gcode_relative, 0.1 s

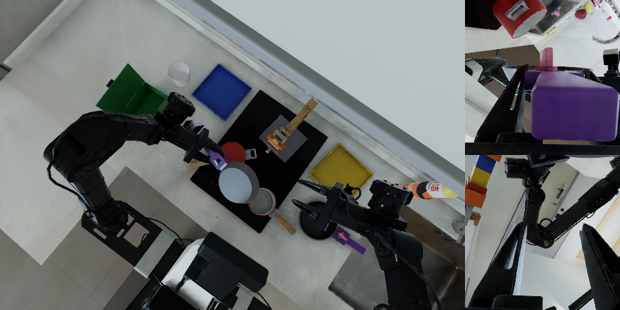R 334 -82 290, -13 93 -34, -84 -28 -45, 46. L 305 153 155, 11 -90 -41, 76 -19 62, 43. Camera 235 47 900, 14 9 -99, 56 -83 0

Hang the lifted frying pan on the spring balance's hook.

T1 G91 G1 X-4.6 Y-3.3 Z-5.1 A-0.2 B-2.6 C2.8 S45.5
T2 G91 G1 X-3.1 Y-5.6 Z3.6 A-0.5 B-3.6 C-1.6 S0.0
